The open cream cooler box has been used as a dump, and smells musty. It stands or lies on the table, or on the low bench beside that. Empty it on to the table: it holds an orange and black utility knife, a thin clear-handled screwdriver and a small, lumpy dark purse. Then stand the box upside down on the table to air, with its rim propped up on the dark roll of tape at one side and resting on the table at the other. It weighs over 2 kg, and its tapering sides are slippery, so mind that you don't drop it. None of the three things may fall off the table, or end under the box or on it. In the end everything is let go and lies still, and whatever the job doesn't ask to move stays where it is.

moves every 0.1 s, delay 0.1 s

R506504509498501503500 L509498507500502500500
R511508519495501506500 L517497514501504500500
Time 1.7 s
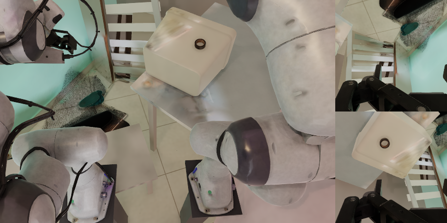C555 R536564409499588547400500497088e553575282 L409634401494588547400497494089e434591253

R518513530493502510500 L528494523501507501500
R521515539491502513500 L536492530502509501500
R520514542491501514500 L538492533501509500500
R520511543491500514500 L540491535501509500500
R519509543492500514500 L540490536501509499500
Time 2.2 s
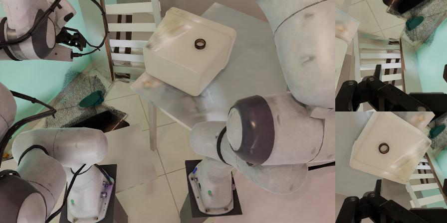C555 R543571419490591540401489501088e554571289 L418633407497587549400495503089e431588256

R520507543492500514500 L542490536501509499500
R514503533494500511500 L534491529501507499500
R515504532495500510500 L535492528501506499500
R516505531495500511500 L537492528501507499500
R519507533494500512500 L542491530502507499500
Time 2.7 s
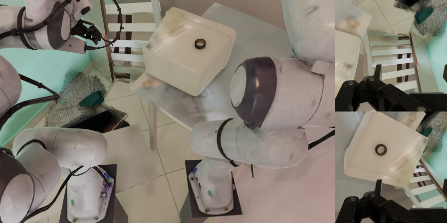C555 R552578433477592532404474506088e557566304 L432631417502586551401494514089e427581264

R516505528495499510500 L536492526501506499500
R518507529495499511500 L538493526501506499500
R518508531495499511500 L540494526501506498500
R522510533495500512500 L545494527502507498500
R518507527496499510500 L538495523501505498500
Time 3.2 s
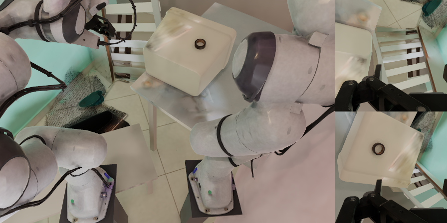C555 R559583442466590528408462510088e559565314 L443629423505585552403493522089e425577271

R520509528497499510500 L540496523501505498500
R520511529497500510500 L542496523501505498500
R523513531497500511500 L547495524502506498500
R520510525497500509500 L540496520502505498500
R522512527498499509500 L541497520501505497500
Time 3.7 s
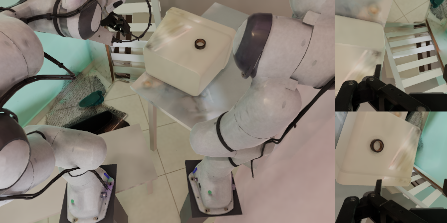C555 R567590452455586525414451513088e561565326 L457629429509584553405492529089e425573278

R522513528498499510500 L543498521501505497500
R525516530499500511500 L548498522502506497500
R521512525499500509500 L541498519501504497500
R522515526499500509500 L543499519501504497500
R522515527499499509500 L544499519501505497500
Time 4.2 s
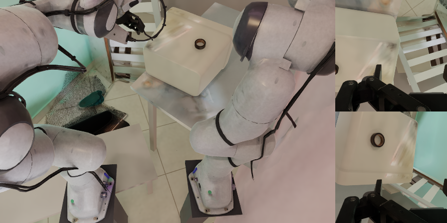C555 R576599462445580524422440517088e564567339 L471630434513583553407492536089e427569287

R524517530499499510500 L549499520502505497500
R521513525499499508500 L541499517501504497500
R522517526499499508500 L543501517501504497500
R522519527500499509500 L544502518501504497500
R523522528501499510500 L549503519502505496500
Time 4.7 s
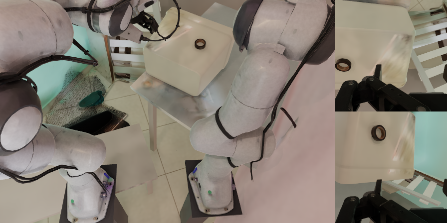C555 R584608470436573524429432519088e568571351 L485631438517582554409492542089e429567295

R520518523501499508500 L542502516501504496500
R520521522501499508500 L543504516501503496500
R519522523501499508500 L544505517501503496500
R520525524502499509500 L549505517501504496500
R517520520502498508500 L541504515501503497500
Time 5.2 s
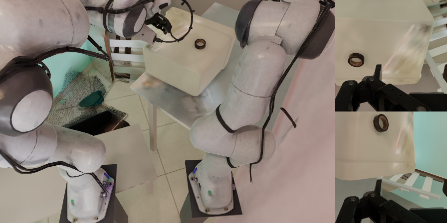C555 R591619478429565526438424520088e573577362 L499634441522581554412493546089e432565303

R517523521502498508500 L542507517501503497500
R517524522502498509500 L542509518502503497500
R518527525502499510500 L546511520502503497500
R515522520502499508500 L538509518502502498500
R513526520503498508487 L537511520502502498495
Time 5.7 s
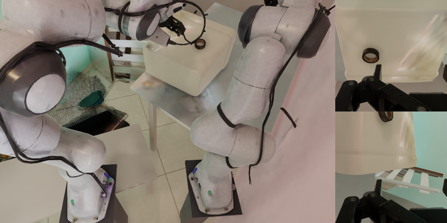C555 R597631484422557527447418520088e579584370 L513638445527580553414496550089e436564313

R511528519504498509487 L537513522502502498495
R510531520504498510488 L540516523503502497495
R509524517504498509500 L533513521502501498500
R507527516504498509479 L534515522502501497500
R505529515505498510479 L534515523502501497500
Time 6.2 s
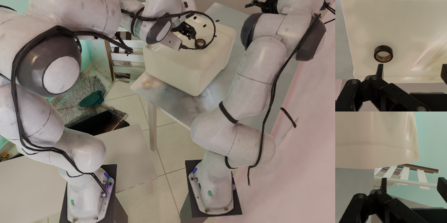C555 R601644490417548529456412518074e585593377 L525645448530579553415497552084e440565324

R503533516505498511481 L538516524503501497500
R503526513505498509500 L532513521502501497500
R503528513505499509480 L531512521502501497495
R504530514505499509480 L529510520502501497495
R503533515506499510481 L530510519502501497495
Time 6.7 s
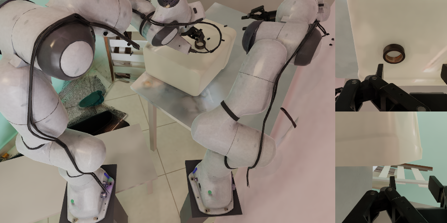C555 R601658494413538531465407515037e590603382 L535652453532578554415498553079e444568335

R503526514505499509500 L527507515502501497500
R504529514506499509480 L521504511501501497500
R504529515506499509480 L514500509
R504528514506498509481 L509497507
R504525513506498509500 L507495506
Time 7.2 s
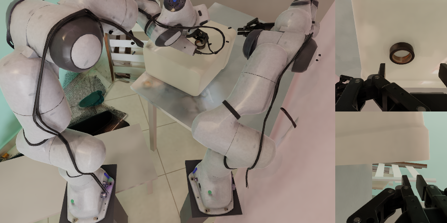C555 R601672498410527533475404512014e595613386 L540655456534577554416500554079e446570341

R504515510505498507500 L506495505
R504510509505499506486 L506495504
R504506508504499505486 L505497504
R503504508504499505488 L504499503
R503504507504498504500 L503500502
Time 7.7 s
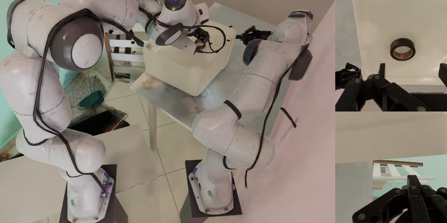C555 R602680500408521533481402510000e598623388 L541653457535576555416500554079e446570341

R503504507504499504500
R503504506504499504500
R503503506504499504500
R503502505504499504500
R503501505504499504500
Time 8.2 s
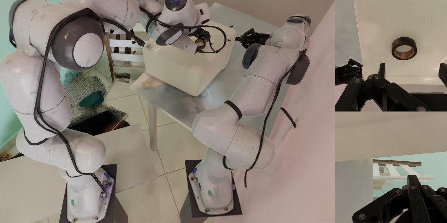C555 R602684502408518534484402508000e600629389 L542654457535576555416500554079e446571342

R503498504503499504500
R502496503503499503500
R502494503503499502500
R502492502502499502500
R502492502502499502500
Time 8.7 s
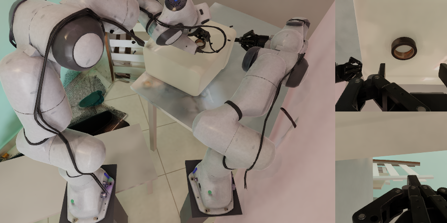C555 R602685502407516534485401507000e601632389 L542654457535576555416500554079e446571342

R502492502502499502500
R502494502
R502497501
R501499501
hold
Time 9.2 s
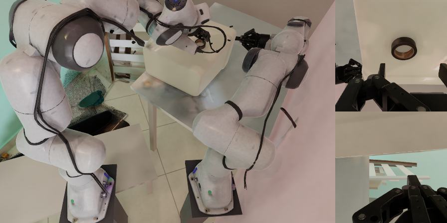C555 R603683502407514533486401505000e601633389 L542654457535576555416500554079e446571342

hold
hold
hold
hold
hold
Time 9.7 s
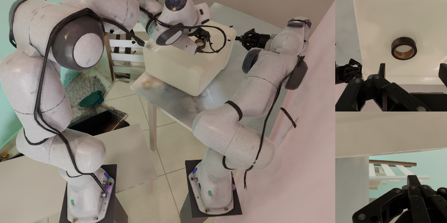C555 R603683503407514533487401505000e601634389 L542653457535576555416500554079e446571343

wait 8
R492501500 L502507504
R485503501 L506514510
R478504501 L512525517
R473504502 L518535524
R472504502 L523539527
R472503502 L525539529
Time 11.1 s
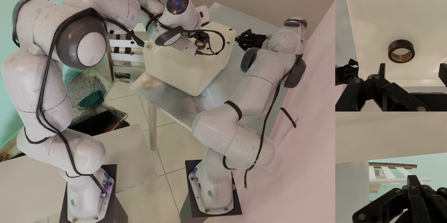C555 R596685503406513532488401507000e599632390 L542658460533576556415498553079e448573346

R473503500 L523534527
R474503500 L521528525
R481502498 L518524522
R488501498 L517522520
R495500497502502499500 L514517516
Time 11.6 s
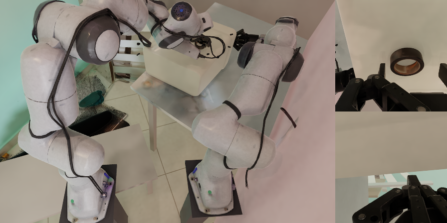C555 R588686504406514531488401507000e595627391 L547667466534576555415499553079e452578354

R498500498502502499500 L512513513
R499500498502502499500 L509509510500501499460
R499500499502502498500 L508507508500501499460
R499499499 L507507507500501499460
R498499499 L507508507500501499460
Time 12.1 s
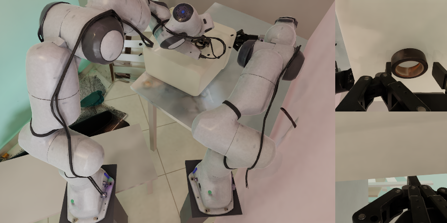C555 R588686504407514533487401506000e595625391 L548668468534576555416499554053e453580356

R498499499 L506508506500501499460
R498501499 L505509505499500500460
R499502500 L503509503499500500460
R499503500 L502510501
R500502500 L501510500
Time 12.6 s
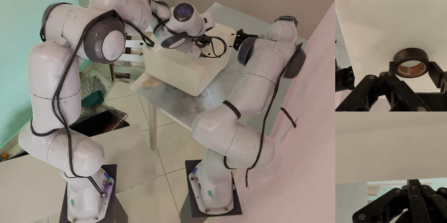C555 R588686504407514534487401505000e594623390 L549668469535575556416500554053e454581357

L500510500
L500510500
L500501499
L500493499
L500483499
L500474499
L499470498
L496473496
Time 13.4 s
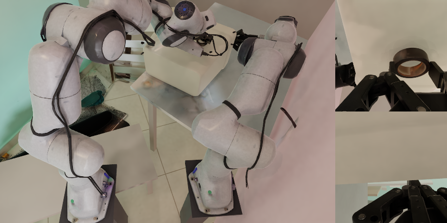C555 R587686504407514534487401505000e594623390 L551664471536575556416500554053e454581358

L493475494
L491477492498501502490
L491478491498501502490
L491479490498501502490
L491480490498500503490
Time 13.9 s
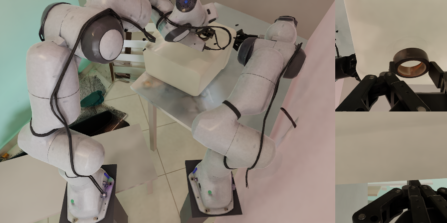C555 R588686504407514534487401505000e594623390 L552659472536574556416501554053e453580357

L491481489498500503490
L491480489498501503490
L491483489498501502490
L491486489497501502490
L490489489497501502490
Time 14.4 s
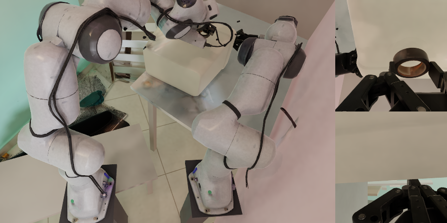C555 R588686504407514534487401505000e594623390 L552655472536574557415500553053e452579356

L491491489497501502490
L491491489498501502490
L491491489498501502490
L492492490
L492495491
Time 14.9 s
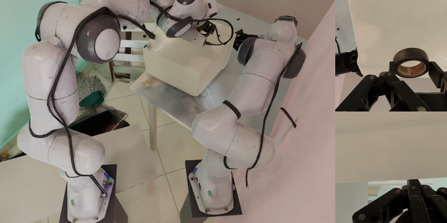C555 R588686504407515534486401505000e594623390 L551653471536575555416500554053e452578355

L494499492
L496502495
L498503497
L500502500
L501501502
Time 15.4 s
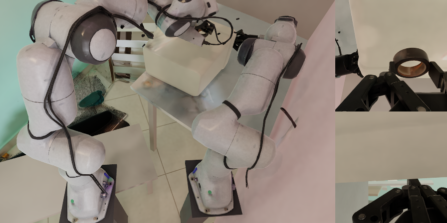C555 R588686504407515533486401505000e594623391 L549653469535576554416500554053e450577353

L502499502
L502499502
L502499502
L502499502
L502499502
L502499502
L502500502
L502500502
L501500502
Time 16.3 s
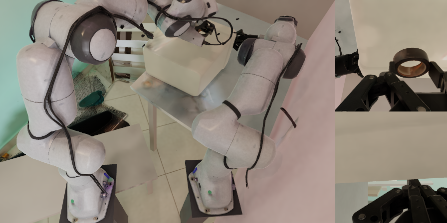C555 R588686504407515533486401505000e594623390 L549653469535576555416500554053e450577353

L501501502
L501501502
L501501502
L501501502
R500500493500499501500 L491498506
R499500486 L481495510
R499500479500497500500 L469491514
R499500475 L460488515
R499498475501498500500 L461488511
R498496472502497500500 L459488508
